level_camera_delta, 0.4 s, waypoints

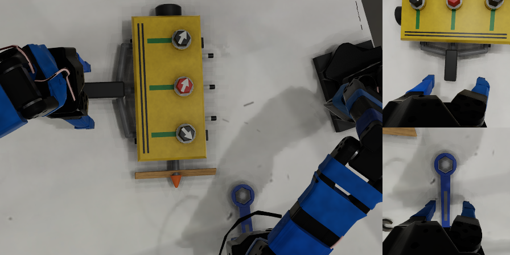R 164 694 -125, 0 100 -1, 99 1 12, 39. L -45 640 66, 28 95 16, 11 14 -98, 53. Camera 717, 12 99 3, 99 -12 0

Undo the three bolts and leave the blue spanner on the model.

R500512500500500500495 L500500500500500500499
